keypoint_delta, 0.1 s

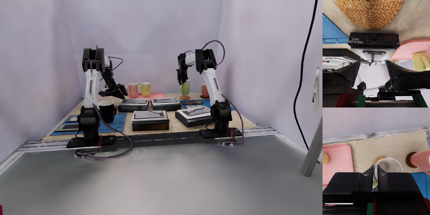R 162 294 1300, -1 65 76, 100 0 1, 10. L -254 331 1055, 41 91 -4, 2 4 100, 86. Camera 419, 0 36 93, 100 0 0

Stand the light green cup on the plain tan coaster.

R500522503510502498490502498 L494525502534481499526486499
